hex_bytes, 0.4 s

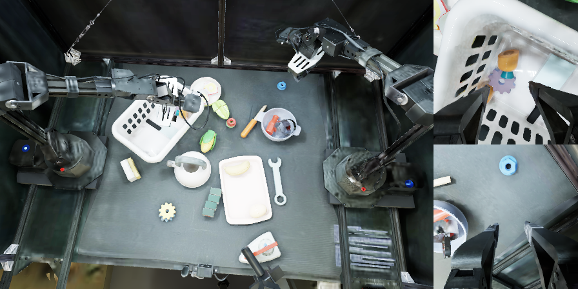R 290 812 547, 0 100 1, 73 -1 68, 31. L -137 855 442, 20 96 22, -15 25 -96, 46. Camera 942, 0 94 34, 100 0 0

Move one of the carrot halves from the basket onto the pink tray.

80080080080080080078B7E58189838058027E73E6
